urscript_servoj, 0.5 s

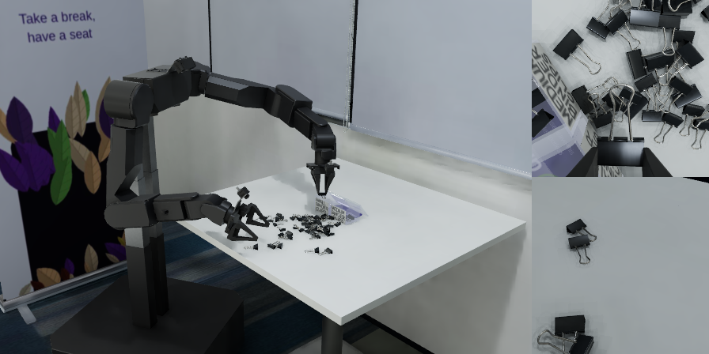R joints 4 5 -1 -105 -5 0 32, 447 -230 69, 94 0 -34, 0 -100 0, 99. L joints 75 -18 -90 57 78 -22 -68, 561 62 105, 5 -18 -98, -89 -46 4, 23. Camera 987 -1670 802, -32 88 -34, 94 34 0
servoj([0.0662, 0.0852, -0.0218, -1.8373, -0.0888, 0.0020, 0.5536]) # right
rq_move(2) # right
servoj([1.3057, -0.3101, -1.5631, 1.0001, 1.3625, -0.3868, -1.1899]) # left
rq_move(195) # left

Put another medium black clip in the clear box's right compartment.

servoj([0.0599, 0.0842, -0.0206, -1.8376, -0.0876, 0.0011, 0.5594]) # right
servoj([1.2858, -0.3157, -1.5144, 0.8870, 1.4392, -0.2323, -1.2070]) # left
rq_move(207) # left
